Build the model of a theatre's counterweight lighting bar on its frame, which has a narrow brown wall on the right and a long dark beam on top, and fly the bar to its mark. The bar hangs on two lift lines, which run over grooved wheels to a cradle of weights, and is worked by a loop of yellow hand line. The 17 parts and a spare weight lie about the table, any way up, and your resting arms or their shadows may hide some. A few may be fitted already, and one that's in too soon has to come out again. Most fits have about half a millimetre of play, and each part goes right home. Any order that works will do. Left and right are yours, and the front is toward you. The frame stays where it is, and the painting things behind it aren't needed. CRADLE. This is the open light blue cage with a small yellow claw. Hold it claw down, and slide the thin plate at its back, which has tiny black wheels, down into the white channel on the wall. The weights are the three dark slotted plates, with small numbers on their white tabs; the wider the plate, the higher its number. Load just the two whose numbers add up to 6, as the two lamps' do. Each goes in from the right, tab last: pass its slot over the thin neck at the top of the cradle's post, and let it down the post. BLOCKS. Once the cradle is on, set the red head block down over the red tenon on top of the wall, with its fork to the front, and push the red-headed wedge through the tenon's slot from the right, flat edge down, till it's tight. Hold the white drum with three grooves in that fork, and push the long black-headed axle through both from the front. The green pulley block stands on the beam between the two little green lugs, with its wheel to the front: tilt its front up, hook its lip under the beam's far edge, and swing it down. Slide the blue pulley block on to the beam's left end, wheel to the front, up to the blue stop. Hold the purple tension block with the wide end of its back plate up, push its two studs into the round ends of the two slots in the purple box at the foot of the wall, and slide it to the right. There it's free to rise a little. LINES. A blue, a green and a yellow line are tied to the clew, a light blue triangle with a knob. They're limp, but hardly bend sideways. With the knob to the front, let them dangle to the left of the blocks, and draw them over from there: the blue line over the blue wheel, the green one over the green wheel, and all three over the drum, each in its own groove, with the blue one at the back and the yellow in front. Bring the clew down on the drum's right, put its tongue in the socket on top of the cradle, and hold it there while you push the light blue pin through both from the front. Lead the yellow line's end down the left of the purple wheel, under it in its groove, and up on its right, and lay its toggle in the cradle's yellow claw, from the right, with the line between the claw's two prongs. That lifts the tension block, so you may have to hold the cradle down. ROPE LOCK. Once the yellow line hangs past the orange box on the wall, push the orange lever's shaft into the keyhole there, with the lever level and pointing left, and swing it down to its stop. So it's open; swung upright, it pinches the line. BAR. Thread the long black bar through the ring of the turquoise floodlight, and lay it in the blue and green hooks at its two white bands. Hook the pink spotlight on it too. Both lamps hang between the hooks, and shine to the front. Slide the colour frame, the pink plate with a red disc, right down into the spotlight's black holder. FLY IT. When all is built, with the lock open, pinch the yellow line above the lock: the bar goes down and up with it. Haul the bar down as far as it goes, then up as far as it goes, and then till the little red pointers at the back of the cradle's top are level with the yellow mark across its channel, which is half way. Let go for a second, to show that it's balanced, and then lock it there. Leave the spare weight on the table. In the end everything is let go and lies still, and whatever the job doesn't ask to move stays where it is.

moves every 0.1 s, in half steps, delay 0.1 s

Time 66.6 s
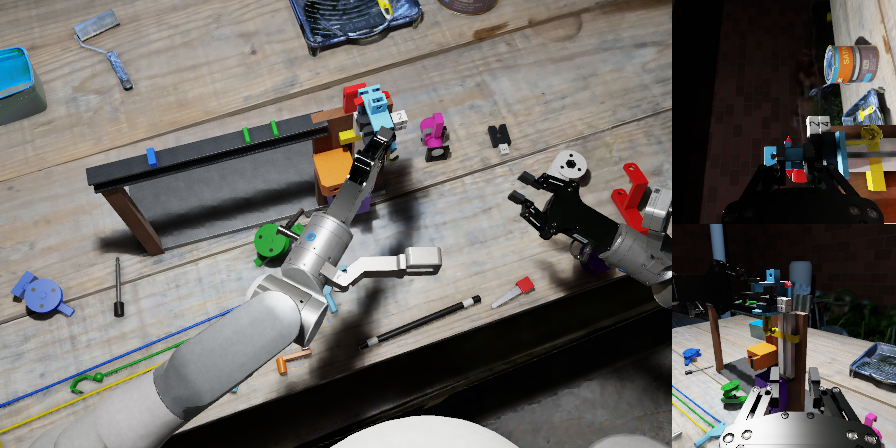C567 R566693347415484550550500586026e645657255 L520676357548500588499600500016e425700257

hold
L502502501
L502506501
L502510501
